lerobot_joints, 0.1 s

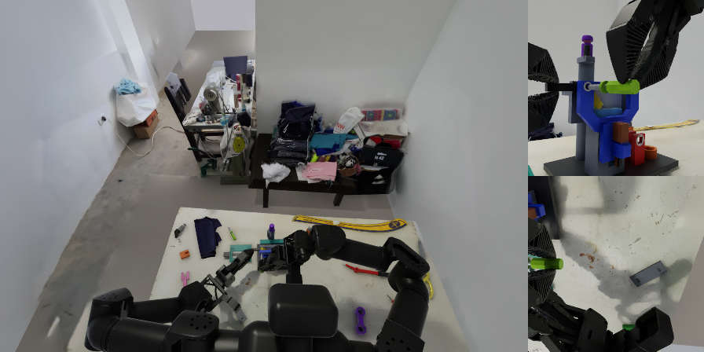R joints -75 -35 80 -118 15 -16 65, 313 91 141, -4 50 -87, -11 86 50, 12. L joints -50 83 -105 -132 -34 22 41, 384 147 130, 77 -64 3, 1 -4 -100, 10. Camera -62 75 1182, 63 3 -77, 7 -100 1
{"right_j1.pos": -74.6, "right_j2.pos": -34.9, "right_j3.pos": 79.8, "right_j4.pos": -118.1, "right_j5.pos": 14.9, "right_j6.pos": -15.6, "right_j7.pos": 65.2, "right_grip.pos": 13, "left_j1.pos": -49.7, "left_j2.pos": 82.8, "left_j3.pos": -105.3, "left_j4.pos": -131.6, "left_j5.pos": -33.9, "left_j6.pos": 21.5, "left_j7.pos": 41.4, "left_grip.pos": 10}

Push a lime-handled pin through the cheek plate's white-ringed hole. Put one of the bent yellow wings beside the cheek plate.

{"right_j1.pos": -74.6, "right_j2.pos": -34.7, "right_j3.pos": 79.7, "right_j4.pos": -117.5, "right_j5.pos": 14.5, "right_j6.pos": -15.9, "right_j7.pos": 65.2, "right_grip.pos": 0, "left_j1.pos": -49.7, "left_j2.pos": 82.8, "left_j3.pos": -105.3, "left_j4.pos": -131.6, "left_j5.pos": -33.9, "left_j6.pos": 21.5, "left_j7.pos": 41.4, "left_grip.pos": 0}
